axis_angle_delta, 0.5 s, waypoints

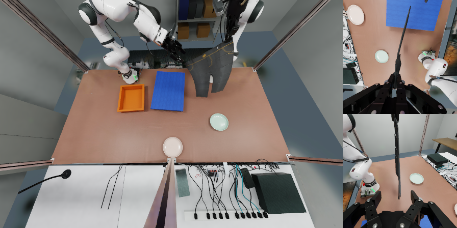R 247 107 543, 18 80 -58, 97 -22 -1, 78. L 296 332 691, 6 20 -98, -100 1 -6, 12. Camera 869 25 1051, -34 -2 -94, 0 100 -2

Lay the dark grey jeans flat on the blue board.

right position: 1.5 2.7 -2.5; rotation: -0.48 -0.27 -0.83 1.5; gripper: 7.8
left position: 0.0 0.0 0.0; gripper: 0.0
